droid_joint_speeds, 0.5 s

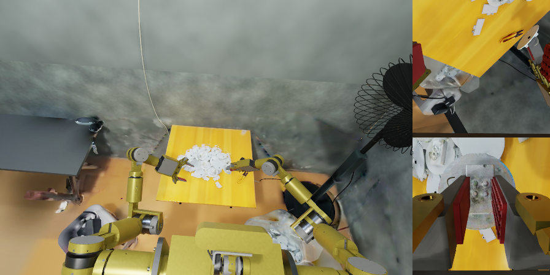R joints -53 89 -136 74 41 -63 -137, 614 -67 107, 27 58 -77, 9 -81 -58, 17. L joints -118 -103 90 -96 -35 106 -69, 526 167 169, 15 -72 -68, 71 -40 58, 83. Camera -79 61 1270, 62 2 -78, 7 -100 3

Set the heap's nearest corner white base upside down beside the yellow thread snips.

[-0.18, 0.03, 0.41, 0.14, 0.22, -0.03, 0.77, 0.98, 0.44, -0.35, 0.10, 0.16, -0.07, -1.11, -0.35, 0.00]
